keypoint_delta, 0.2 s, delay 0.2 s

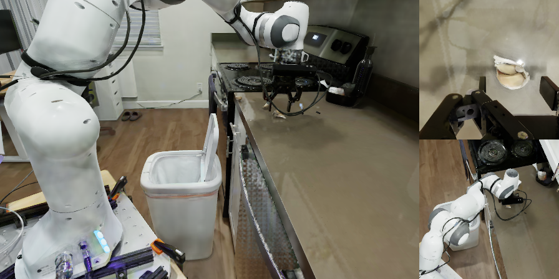R 262 324 828, -1 100 -2, -100 -1 6, 66. Camera 351, 0 48 88, 100 0 0

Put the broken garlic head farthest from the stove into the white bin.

R497511499500500502509502503
